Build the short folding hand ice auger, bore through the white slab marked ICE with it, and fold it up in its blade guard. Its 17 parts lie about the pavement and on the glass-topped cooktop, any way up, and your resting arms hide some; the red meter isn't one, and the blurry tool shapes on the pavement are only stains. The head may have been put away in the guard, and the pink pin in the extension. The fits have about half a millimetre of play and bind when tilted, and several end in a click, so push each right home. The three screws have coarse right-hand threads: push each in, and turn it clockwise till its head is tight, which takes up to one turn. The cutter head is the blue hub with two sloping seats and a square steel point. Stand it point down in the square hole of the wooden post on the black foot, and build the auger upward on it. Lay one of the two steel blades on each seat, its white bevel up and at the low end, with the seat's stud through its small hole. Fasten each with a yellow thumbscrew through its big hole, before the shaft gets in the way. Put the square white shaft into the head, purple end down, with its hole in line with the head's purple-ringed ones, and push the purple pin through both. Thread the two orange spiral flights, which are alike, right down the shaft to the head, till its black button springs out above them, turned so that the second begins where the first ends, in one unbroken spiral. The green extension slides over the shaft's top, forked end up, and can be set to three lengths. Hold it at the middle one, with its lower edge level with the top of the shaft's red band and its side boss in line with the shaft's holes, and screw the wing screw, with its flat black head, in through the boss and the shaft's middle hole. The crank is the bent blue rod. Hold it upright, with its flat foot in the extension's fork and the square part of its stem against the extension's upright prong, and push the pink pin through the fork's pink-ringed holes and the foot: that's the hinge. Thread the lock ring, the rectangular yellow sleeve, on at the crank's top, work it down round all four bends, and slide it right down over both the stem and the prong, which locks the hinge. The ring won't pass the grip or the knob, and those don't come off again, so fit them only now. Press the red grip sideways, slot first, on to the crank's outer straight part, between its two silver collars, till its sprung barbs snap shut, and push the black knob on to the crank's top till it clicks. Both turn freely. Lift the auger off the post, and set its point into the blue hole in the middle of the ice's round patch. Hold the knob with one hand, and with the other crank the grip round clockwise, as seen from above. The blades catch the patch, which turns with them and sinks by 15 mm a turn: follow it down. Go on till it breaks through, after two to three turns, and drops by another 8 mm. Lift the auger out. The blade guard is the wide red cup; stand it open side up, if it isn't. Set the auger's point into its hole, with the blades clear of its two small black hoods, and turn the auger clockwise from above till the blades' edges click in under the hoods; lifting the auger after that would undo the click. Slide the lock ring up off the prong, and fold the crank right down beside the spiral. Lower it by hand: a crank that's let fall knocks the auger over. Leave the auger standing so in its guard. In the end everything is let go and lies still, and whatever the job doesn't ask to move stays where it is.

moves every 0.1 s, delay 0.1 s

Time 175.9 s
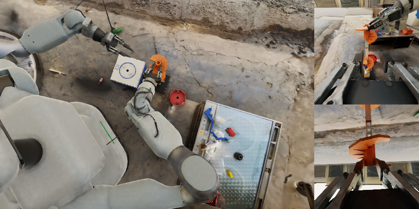C584 R501714328529550581405503532026e530626210 L467715339586525456455497411034e329680322

R500504500
R500505500
R499504500
R499505500
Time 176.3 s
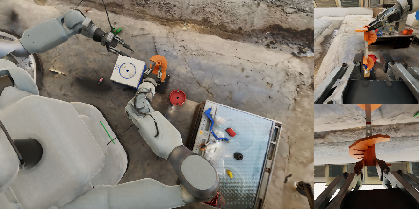C584 R501716328530550581406503533026e530626210 L467715339586525456455497411034e329680322

R499504500e501508498
R499503500e501507498
hold
hold
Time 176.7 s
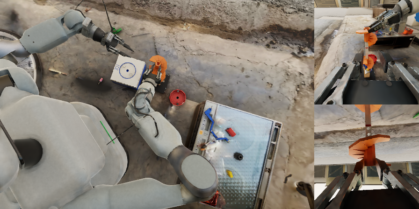C584 R501717328529550581405503532026e530628210 L467715339586525456455497411034e329680322

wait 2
R500499500500501500490
R500498500
R498511500
R498524500
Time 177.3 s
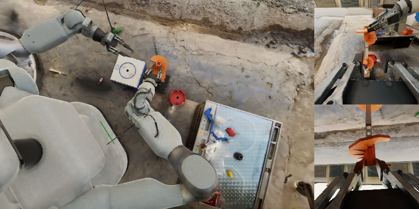C584 R502717328530550581406503533026e530629210 L467715339586525456455497411034e329680322

R499533499
R499533499e498528503
R499532499e498529501
R500534497
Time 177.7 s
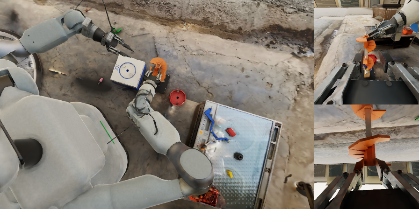C584 R501728328530550582406503533026e530637212 L467715339586525456455497411034e329680322

R500529499
R499527498
R499522499e497520499
R499513499e498516496
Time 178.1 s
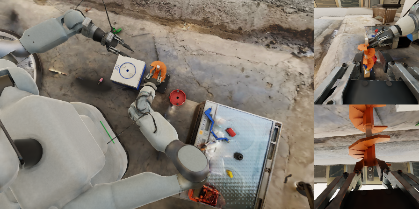C584 R501738328530550581406503533026e529645213 L467715339586525456455497411034e329680322

R500510499
R500510499
R500511499
R500510499
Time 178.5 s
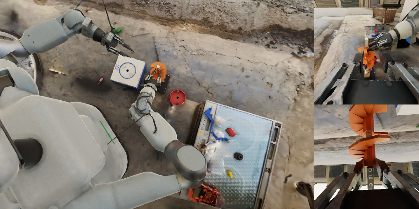C584 R501742328530550581406503533026e528650212 L467715339586525456455497411034e329680322

R500509499
R499508499e498512496
R499508499e498513495
R501508499
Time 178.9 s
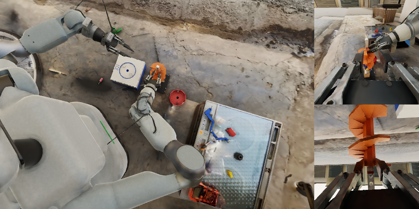C584 R501745328530550581406503533026e527652212 L467715339586525456455497411034e329680322

R500505499
R500502499
hold
hold
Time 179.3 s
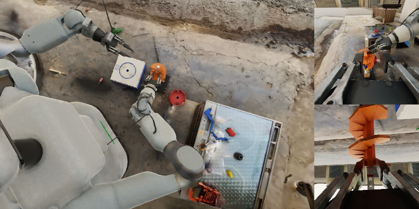C584 R501746328530550581406503533026e527654211 L467715339586525456455497411034e329680322

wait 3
R500500499500500500514
R500498500500500500509
R500498500500500500507
R500498501
hold
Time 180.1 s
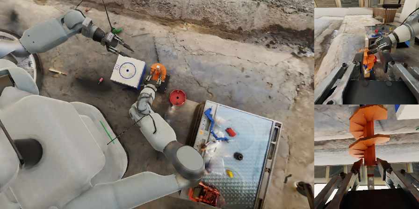C584 R501746328530550581406503533034e527654211 L467715339586525456455497411034e329680322

hold
R495490486 L490517516500495507522
R490482472 L479535533500490514522
R483476459 L473542541501488517516
R479471453 L473541541501488517500
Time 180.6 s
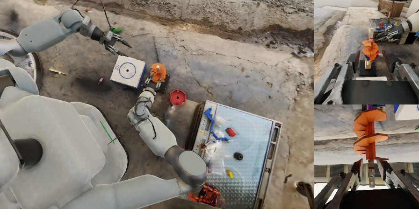C584 R500741320531550581406503534034e529651206 L462724347586535464464492407054e327678322

R484482470e505494475 L473541540500489516500
R491495491e501502489 L473541541500489516500
R498500500 L473542541501488517500
L473542539501488517500
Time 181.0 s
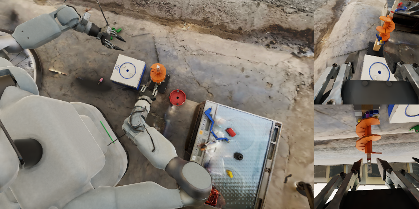C584 R495735311530550581406503533034e531648199 L451741364580555478483485403056e326673325

L473542538500489517500e506490516
L474541540500489517500e510491519
L474540541500489517500
L474541540500489516500
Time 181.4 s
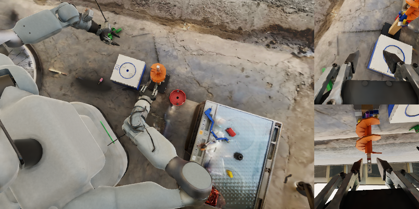C584 R495735311530550581406503533034e531648199 L440758379567574490504483402056e328671330

L475540541501489516500
L475540541501489516500
L475539541501488516500e527504520
L475540541500488516500e531507520
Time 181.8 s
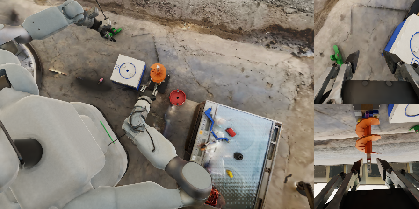C584 R495735311530550581406503533034e531648199 L429775394548588499524486404056e337674336

L473540541500489517500
L475539542501488517500
L476539541501488516500
L476538542500488516500
